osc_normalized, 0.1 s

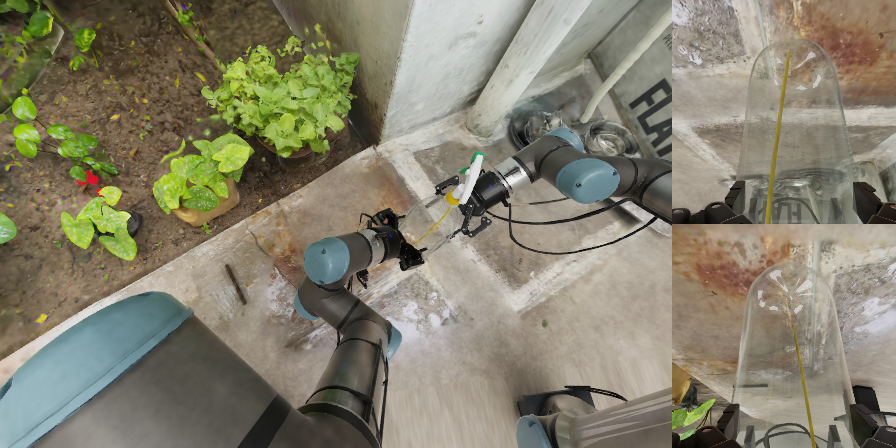R 499 -106 215, -30 76 -57, -93 -37 0, 88. L 475 -44 218, 30 -76 -58, 93 37 0, 88. Camera 270 194 885, 35 -7 -94, -10 -99 4

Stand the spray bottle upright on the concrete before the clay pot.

[0.098, 0.103, 0.000, -0.007, 0.001, 0.013, -0.99, 0.099, 0.101, 0.000, -0.001, 0.000, 0.006, -0.99]
